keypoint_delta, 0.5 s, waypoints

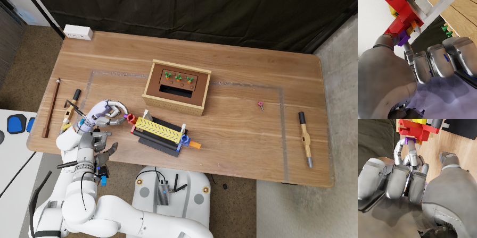R -248 683 110, 58 64 50, 53 17 -83, 30, tips -63 -140 230, -59 -179 231, -30 -142 132, -10 -145 128, 10 -152 121. L -204 677 197, 94 0 -33, 33 -3 94, 8, tips -50 164 211, -51 183 214, -24 158 120, -4 160 116, 15 166 107. Camera 882, 0 96 27, 100 0 0

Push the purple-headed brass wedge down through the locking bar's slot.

R500500500498499504502501496t500500500i500500500r500500500l500500500 L501506501497502492501502507t500500500i500500500r500500500
